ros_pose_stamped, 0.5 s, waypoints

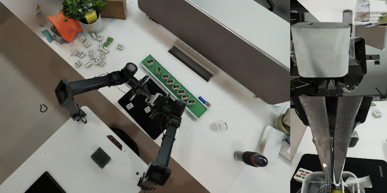R 378 -2 174, -5 93 -37, 100 6 0, 46. L 381 5 221, 8 -96 -27, 100 8 0, 0. Camera 208 -118 1071, 18 16 -97, 68 -74 0
right_pose: {position: {x: 0.3776, y: -0.0016, z: 0.1737}, orientation: {x: -0.568, y: -0.600, z: -0.385, w: 0.411}}
right_gripper: {position: 0.0459}
left_pose: {position: {x: 0.3808, y: 0.0046, z: 0.2207}, orientation: {x: 0.539, y: 0.586, z: -0.409, w: 0.446}}
left_gripper: {position: 0.0000}

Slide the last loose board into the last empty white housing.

right_pose: {position: {x: 0.3763, y: -0.0078, z: 0.1699}, orientation: {x: -0.616, y: -0.645, z: -0.308, w: 0.330}}
right_gripper: {position: 0.0349}
left_pose: {position: {x: 0.3768, y: 0.0103, z: 0.2181}, orientation: {x: 0.583, y: 0.633, z: -0.346, w: 0.374}}
